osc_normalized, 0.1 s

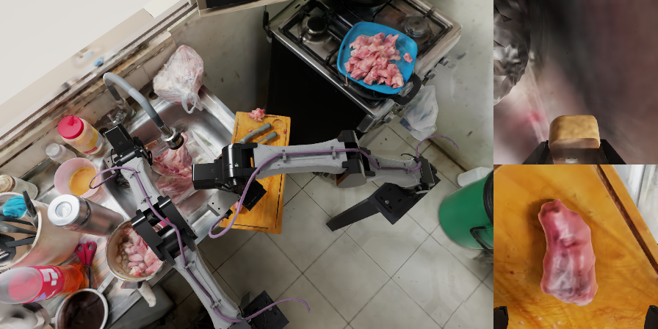R 281 89 225, 0 -1 -100, 99 16 -1, 68. L 633 258 86, 50 -5 -87, 85 -16 50, 20. Camera 114 193 1064, 25 -19 -95, -63 -77 -1

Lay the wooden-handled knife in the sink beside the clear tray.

[0.000, 0.000, 0.000, 0.000, 0.000, 0.000, -0.49, 0.000, 0.000, 0.000, 0.000, 0.000, 0.000, 1.00]
